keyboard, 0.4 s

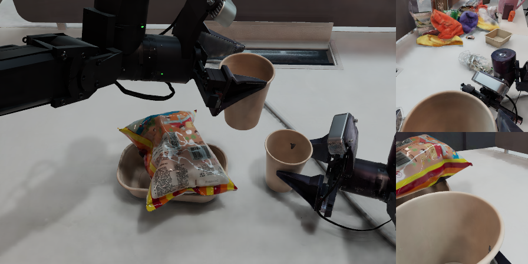R 154 535 431, -91 10 39, 40 4 92, 68. L 64 344 440, 93 27 25, 27 -2 -96, 78. Camera 599, 0 73 68, 100 0 0

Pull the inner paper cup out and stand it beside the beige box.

R> f6 x2 L> a117 r2 w3 q8 x2
